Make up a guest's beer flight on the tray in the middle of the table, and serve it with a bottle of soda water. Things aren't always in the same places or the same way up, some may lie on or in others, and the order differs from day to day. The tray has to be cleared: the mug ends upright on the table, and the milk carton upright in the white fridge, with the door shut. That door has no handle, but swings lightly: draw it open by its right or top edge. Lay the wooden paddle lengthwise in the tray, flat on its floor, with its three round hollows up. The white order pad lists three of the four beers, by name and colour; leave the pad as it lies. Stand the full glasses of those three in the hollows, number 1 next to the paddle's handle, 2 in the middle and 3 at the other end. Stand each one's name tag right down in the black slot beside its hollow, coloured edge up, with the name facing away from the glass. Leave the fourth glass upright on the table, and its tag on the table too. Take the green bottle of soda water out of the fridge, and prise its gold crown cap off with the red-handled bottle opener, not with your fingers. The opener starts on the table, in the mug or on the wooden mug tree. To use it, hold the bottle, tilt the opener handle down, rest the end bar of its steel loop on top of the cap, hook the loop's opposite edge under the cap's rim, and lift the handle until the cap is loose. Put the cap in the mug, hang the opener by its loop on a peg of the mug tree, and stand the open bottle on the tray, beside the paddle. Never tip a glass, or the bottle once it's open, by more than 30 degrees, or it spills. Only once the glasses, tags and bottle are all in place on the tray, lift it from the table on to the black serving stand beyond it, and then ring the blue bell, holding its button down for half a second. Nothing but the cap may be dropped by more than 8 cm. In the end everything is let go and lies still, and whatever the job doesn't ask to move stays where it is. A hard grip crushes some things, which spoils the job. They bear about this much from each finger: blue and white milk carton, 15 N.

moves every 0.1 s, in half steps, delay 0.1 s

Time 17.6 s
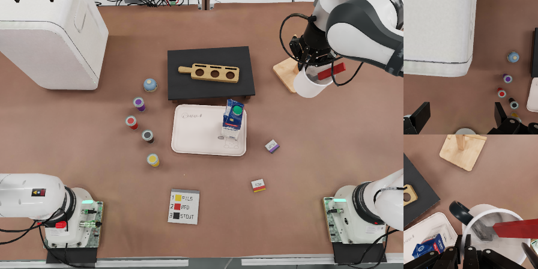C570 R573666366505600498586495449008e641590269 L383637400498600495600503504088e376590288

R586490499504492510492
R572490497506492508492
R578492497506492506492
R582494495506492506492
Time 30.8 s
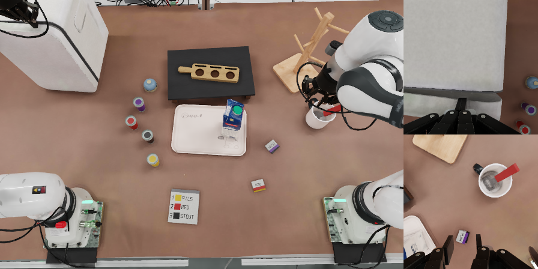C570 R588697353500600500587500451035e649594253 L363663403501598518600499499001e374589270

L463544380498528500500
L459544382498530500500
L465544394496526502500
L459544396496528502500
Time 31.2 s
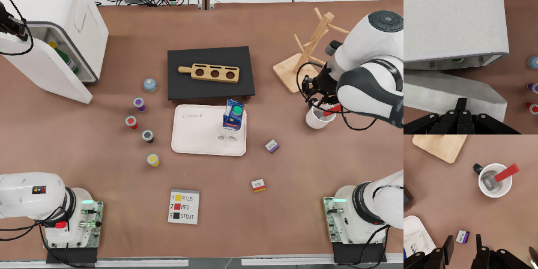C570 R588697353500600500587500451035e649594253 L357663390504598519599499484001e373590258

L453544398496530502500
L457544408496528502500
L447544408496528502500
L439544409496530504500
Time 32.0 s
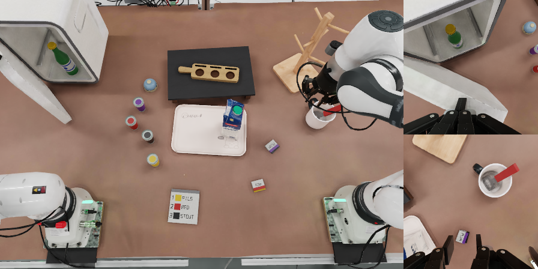C570 R588697353500600500587500451035e649594253 L342663374510598518591498458001e370594245

L431544435496528506500
L427544439494530506500
L435544445492528506500
L426544451492530506500
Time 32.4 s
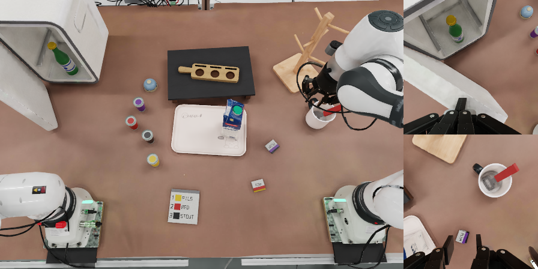C570 R588696353500600500587500451035e649594253 L330663368512598519584500445001e368595242

L422544457490532506500
L430544463488530506500
L422544473486530506500
L422544481486530506500
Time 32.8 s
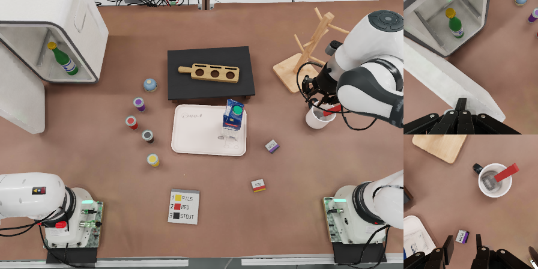C570 R588696353500600500587500451035e649594253 L319663364514597519575502434001e365596242

L430544485486526506500
L436544489486522506500
L444544493486520506500
L452544494486518506500
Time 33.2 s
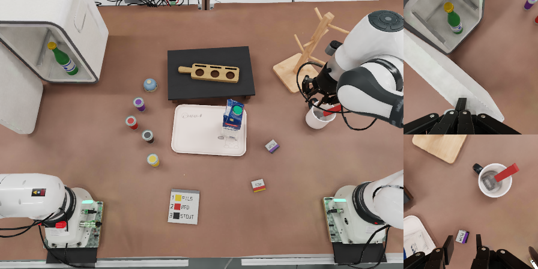C570 R588696353500600500587500451035e649594253 L310663364515597518566503425001e362594247

L462544494486514506500
L468544494486512504500
L474544492486510504500
L476544492488508502500
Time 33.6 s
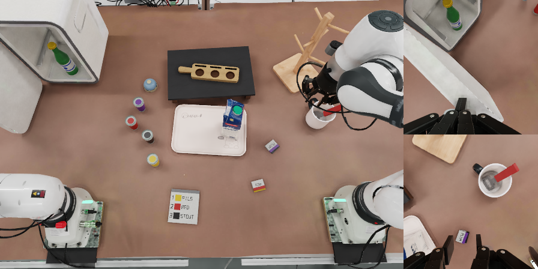C570 R588696353500600500587500451035e649594253 L304663365515598516561503420001e360593252

L476544492488508502500
L482544492490506502500
L484544490490506500500
L484544490490506500500
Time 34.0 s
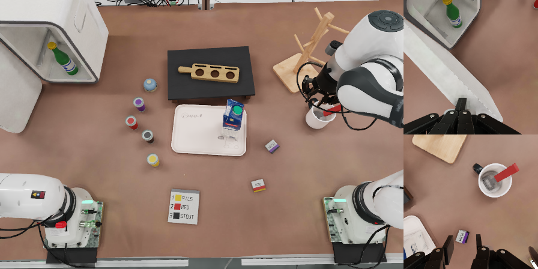C570 R588696353500600500587500451035e649594253 L301663365514598515558504418001e359592254

L488544490490506500500
L492544488488504500500
L498544488488502500500
L500544486488500498500
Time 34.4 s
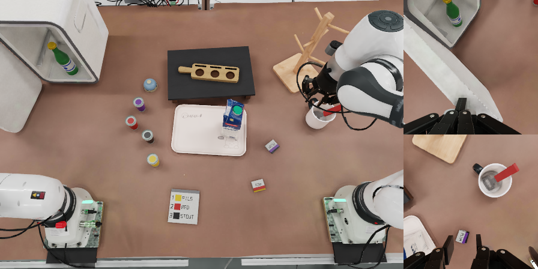C570 R588696353500600500587500451035e649594253 L299663366514598514556504417001e359592256

L500544486490500498500
L500544486490500498500
L500544486490500498500
L500544486490500498500
L500518490494500500500
L500494494
L524476490498500500500
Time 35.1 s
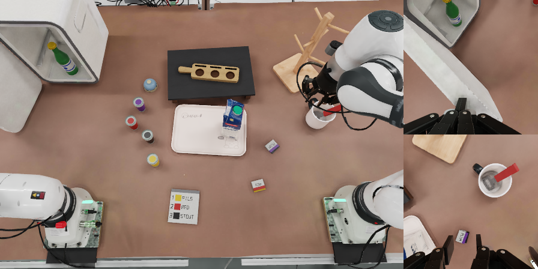C570 R588696353500600500587500451035e649594253 L300663366514598513556503417001e359592256

L544458492
L572472495504500500540
L594490493504500498540
L604510487506500496540
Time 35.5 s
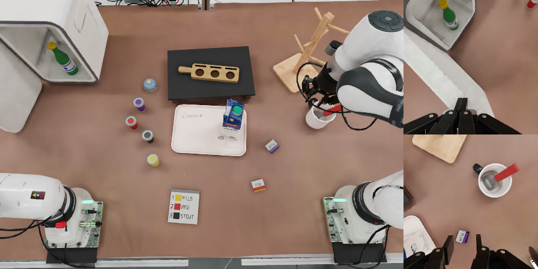C570 R588696353500600500587500451035e649594253 L305659366515598512555502416009e360592255

L584520481504498498540
L576538493506500494540
L570552509510502492540
L572566523512504488529
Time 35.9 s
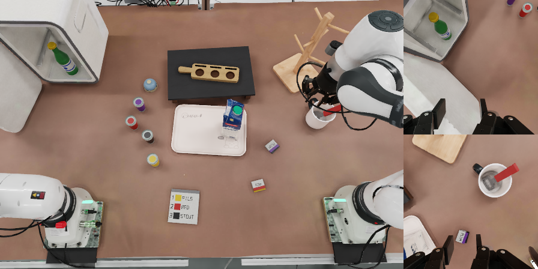C570 R588696353500600500587500451035e649594253 L316661366518598513553501415064e360594250

L564556523510504490517
L564558529512508490505
L562560535514510488500
L564570541514510484500
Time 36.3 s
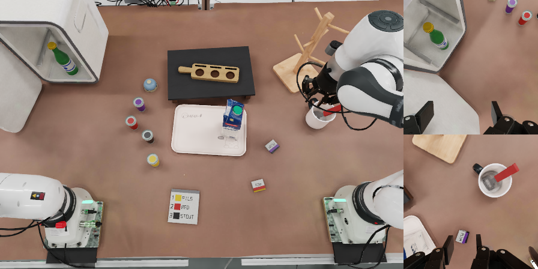C570 R588696353500600500587500451035e649594253 L323668370523596515551501414080e360594250

L552560532512508488500
L550566534510508488500
L552568540510510488500
L556576547510510486500
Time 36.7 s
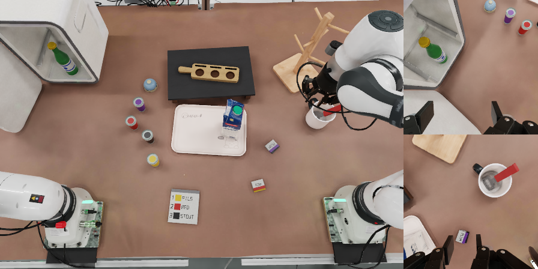C570 R588696353500600500587500451035e649594253 L331677375531593520546503411080e357594252

L546566538506508490500
L544570538506504490500
L546572542508502488500
L550580546510500486500
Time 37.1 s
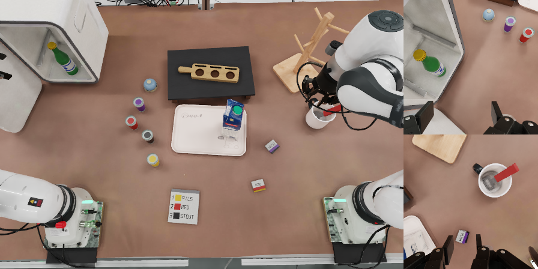C570 R588696353500600500587500451035e649594253 L337685382538590522544503410080e355593258

L540570534508500490500
L536576534506490492500
L536578538508482492500
L540584542510476490500
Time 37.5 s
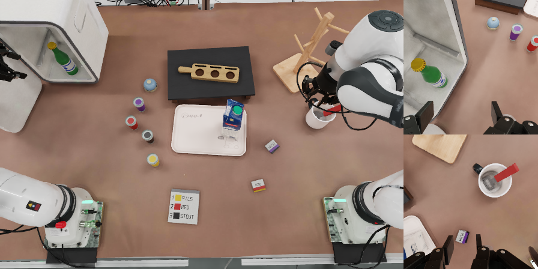C570 R588696353500600500587500451035e649594253 L342693387543586526546504411080e354592264

L538594542508468488500
L534600540508460488500
L526598536506454490500
L520594532504450492500
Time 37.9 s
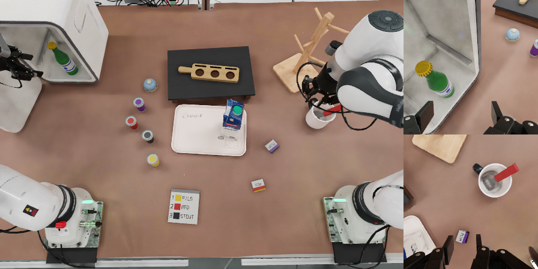C570 R588696353500600500587500451035e649594253 L347705397543580542563506423080e355591273

L514588524502448494500
L510582520500448496500
L506580514498448496500
L502576510496450498500
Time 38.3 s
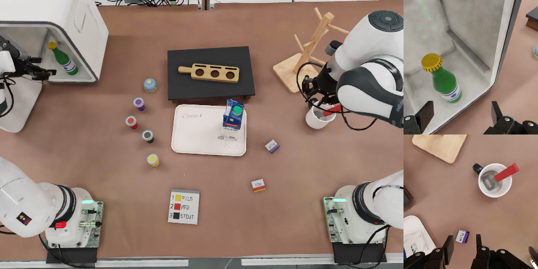C570 R588696353500600500587500451035e649594253 L349713403536575555580504441080e358591281

L496560502494466502500
L490552504494468502500
L484546506494470502500
L486544504496470500500
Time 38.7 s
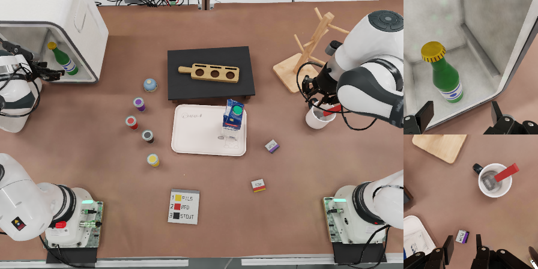C570 R588696353500600500587500451035e649594253 L351720405527574562591502458080e366591291

L490540498494478502500
L494538494494482502500
L498536494494482502500
L500536492496482500500
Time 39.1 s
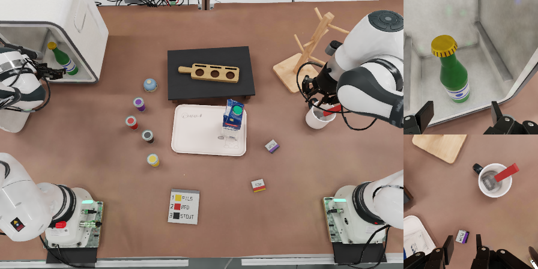C570 R588696353500600500587500451035e649594253 L349723408520573565595501469080e373592297

L502534490496484500500
L500534488494486500500
L500532488494486500500
L500528486494490500500
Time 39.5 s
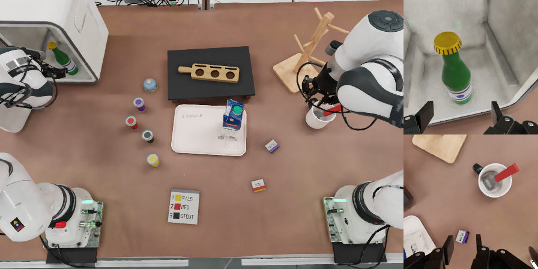C570 R588696353500600500587500451035e649594253 L349725409516572567597500478080e377593300

L500526484494494502500
L500522482494496502500
L500520480494498502500
L502520480494498502500
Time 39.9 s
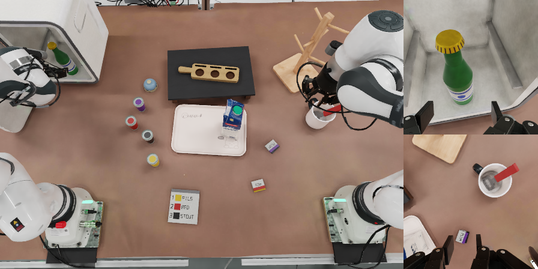C570 R588696353500600500587500451035e649594253 L349726410514572567598500480080e379594302

L502520478494498502500
L502518478494498502500
L502516480
L502512484
